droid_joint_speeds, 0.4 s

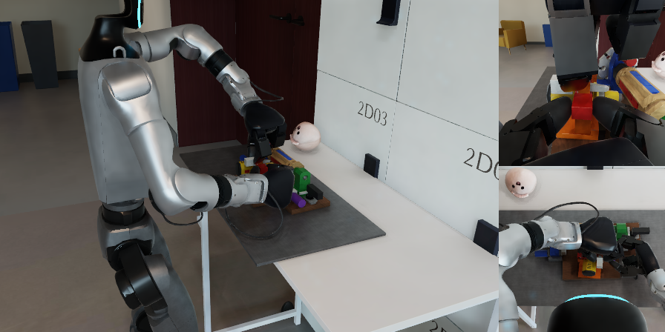R joints -14 -36 39 7 35 0 -10, 294 -35 80, 1 100 -6, 100 -1 1, 17, tips -14 74 125, -15 99 124, -50 44 59. L joints -96 30 -124 19 0 -24 27, 289 -9 98, -9 0 -100, -4 -100 0, 15, tips 7 72 122, 9 94 127, 46 41 54. Camera -90 -920 514, 34 85 -40, 93 -37 1

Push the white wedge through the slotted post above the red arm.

[0.00, 0.00, 0.00, -0.01, 0.00, 0.01, -0.01, 1.00, 0.000, 0.000, 0.000, 0.000, 0.000, 0.000, 0.000, 0.000, 0.000, -0.01, 0.02, 0.00, -0.01, 0.00, 0.00, 0.00, 0.77, 0.000, 0.000, 0.000, 0.000, 0.000, 0.000, 0.000, 0.000, 0.000]
